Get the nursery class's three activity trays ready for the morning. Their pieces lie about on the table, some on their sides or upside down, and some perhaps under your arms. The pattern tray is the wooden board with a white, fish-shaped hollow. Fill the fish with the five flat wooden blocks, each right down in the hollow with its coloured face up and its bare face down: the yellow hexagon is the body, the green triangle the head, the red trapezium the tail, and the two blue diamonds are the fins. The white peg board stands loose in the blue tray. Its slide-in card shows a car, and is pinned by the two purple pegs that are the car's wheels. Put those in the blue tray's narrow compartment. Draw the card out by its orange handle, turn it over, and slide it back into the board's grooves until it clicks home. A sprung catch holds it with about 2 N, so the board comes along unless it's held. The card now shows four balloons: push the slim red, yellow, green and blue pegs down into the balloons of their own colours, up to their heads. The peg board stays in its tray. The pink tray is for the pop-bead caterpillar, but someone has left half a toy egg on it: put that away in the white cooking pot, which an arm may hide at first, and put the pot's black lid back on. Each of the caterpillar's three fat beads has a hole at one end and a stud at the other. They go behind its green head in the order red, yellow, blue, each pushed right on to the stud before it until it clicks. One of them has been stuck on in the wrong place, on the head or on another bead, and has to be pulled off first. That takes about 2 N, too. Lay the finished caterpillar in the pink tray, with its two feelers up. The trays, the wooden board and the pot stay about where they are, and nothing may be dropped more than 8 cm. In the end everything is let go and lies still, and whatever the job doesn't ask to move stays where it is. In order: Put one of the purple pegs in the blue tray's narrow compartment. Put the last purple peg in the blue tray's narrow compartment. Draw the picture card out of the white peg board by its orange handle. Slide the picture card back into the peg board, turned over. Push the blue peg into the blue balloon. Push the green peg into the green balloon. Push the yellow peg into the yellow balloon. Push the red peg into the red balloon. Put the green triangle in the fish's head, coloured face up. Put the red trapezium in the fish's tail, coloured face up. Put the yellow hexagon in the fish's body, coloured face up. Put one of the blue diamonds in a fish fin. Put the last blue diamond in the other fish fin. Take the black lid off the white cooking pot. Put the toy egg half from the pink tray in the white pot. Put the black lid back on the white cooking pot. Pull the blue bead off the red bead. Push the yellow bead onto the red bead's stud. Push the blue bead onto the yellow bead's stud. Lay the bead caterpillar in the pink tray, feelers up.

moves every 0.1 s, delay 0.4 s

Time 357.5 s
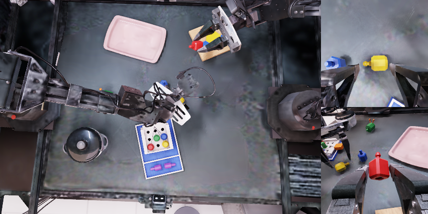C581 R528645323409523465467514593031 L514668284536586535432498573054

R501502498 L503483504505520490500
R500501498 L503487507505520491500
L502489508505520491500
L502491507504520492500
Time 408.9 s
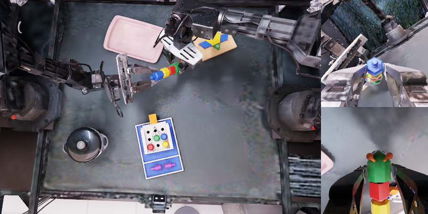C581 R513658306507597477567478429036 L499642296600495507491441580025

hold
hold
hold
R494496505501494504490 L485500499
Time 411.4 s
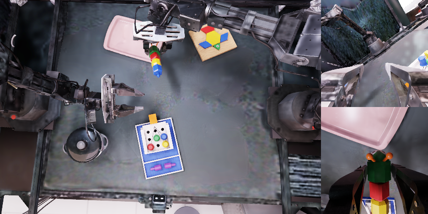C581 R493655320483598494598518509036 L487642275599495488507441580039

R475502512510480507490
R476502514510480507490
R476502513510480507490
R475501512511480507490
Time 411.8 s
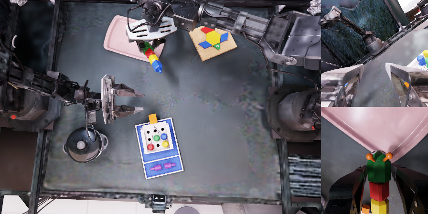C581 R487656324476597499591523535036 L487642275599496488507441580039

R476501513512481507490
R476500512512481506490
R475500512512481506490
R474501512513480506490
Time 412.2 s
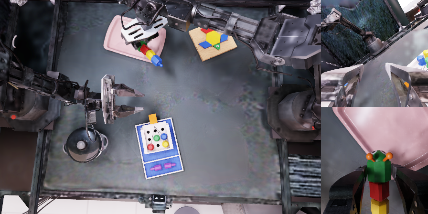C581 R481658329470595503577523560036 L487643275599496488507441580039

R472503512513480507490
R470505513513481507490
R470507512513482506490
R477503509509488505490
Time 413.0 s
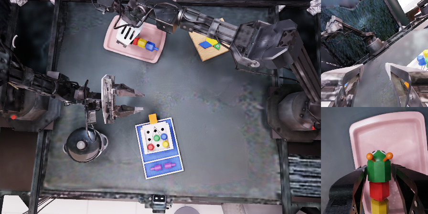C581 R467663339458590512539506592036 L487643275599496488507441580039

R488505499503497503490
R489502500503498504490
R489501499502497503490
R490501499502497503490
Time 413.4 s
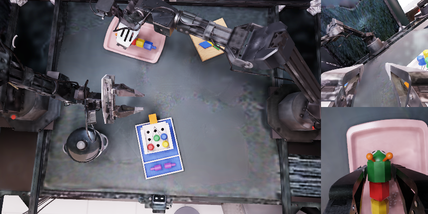C581 R465667340456589513533503594036 L487643275599496488507441580039

R491502498502498503490
R490501499502498503490
R492502498501498502490
R493500497
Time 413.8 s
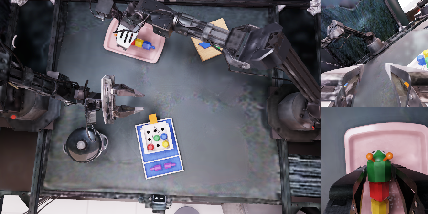C581 R463670341455588514531501595036 L487643275599496488507441580039

R493499497
R493499497
R493499496
R493498497
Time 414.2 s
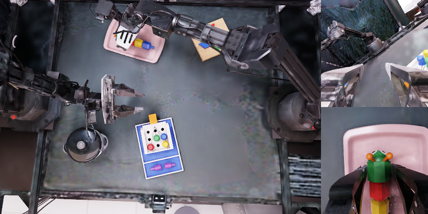C581 R463671342454588514530500595036 L487643275599496488507441580039

R494500497
R495499497
R497499497
R498499497
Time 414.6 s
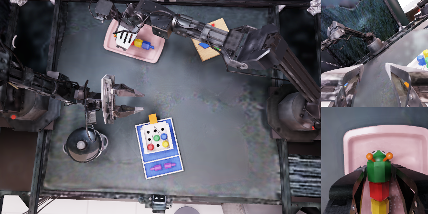C581 R462671342454587514530500595036 L487643275599496488507441580039

R499500497
hold
R502499503
R502499504
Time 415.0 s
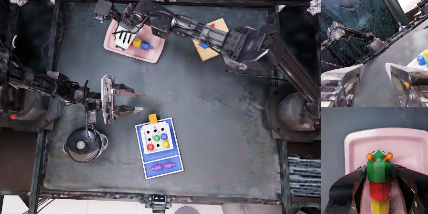C581 R461671342452587514529500596036 L487643275599496488507441580039

R502499504
R502499504
R502499503
R501500502
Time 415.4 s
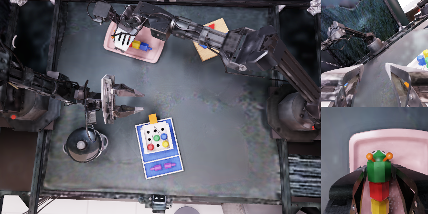C581 R460671340452587514528500596036 L487643275599496488507441580039

hold
R502501501
R501499502
R501500502
R501500502
hold
hold
hold
R501499502
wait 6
R501500501500500500514
R501500501500500500508
hold
R498498497
R497498496
R498498497
R497498496
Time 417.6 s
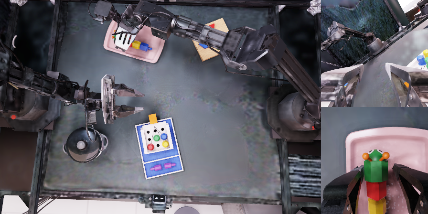C581 R461671341453587514529501596045 L487643275599496488507441580039

R500486498
R503472499
R515462494
R526459489500500499500
R533458485
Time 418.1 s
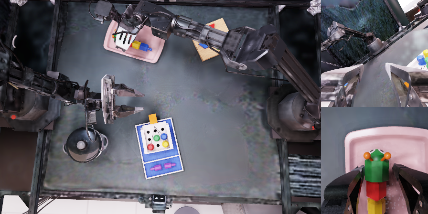C581 R461671341453587514529501596044 L487643275599496488507441580039

R537462484500500501500
R525476489
R511490496
R504501500
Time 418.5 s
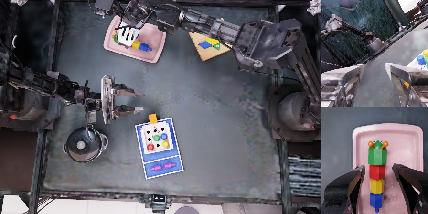C581 R467659339453587514529500596044 L487643275599496488507441580039

R502505501
R501502501
hold
hold
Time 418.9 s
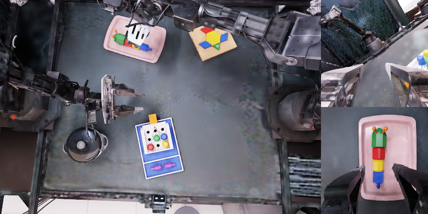C581 R474651335452587514528500596044 L487643275599496488507441580039

hold
R501502501
R500500502
R500500500
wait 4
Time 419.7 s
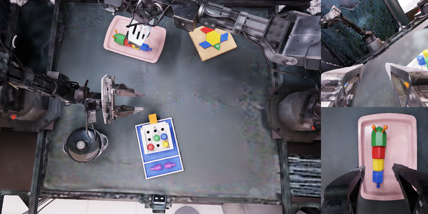C581 R475651335452587514528500596044 L487643275599496488507441580039

hold
hold
hold
hold
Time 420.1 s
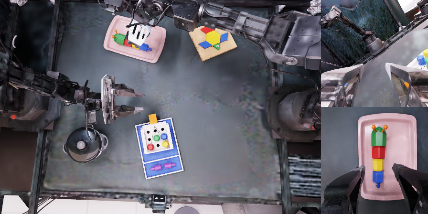C581 R475651335452587514528500596044 L487643275599496488507441580039

hold
hold
hold
hold
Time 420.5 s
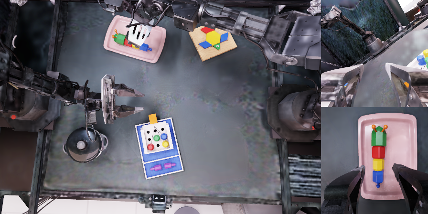C581 R475652335452587514528500596044 L487643275599496488507441580039

done
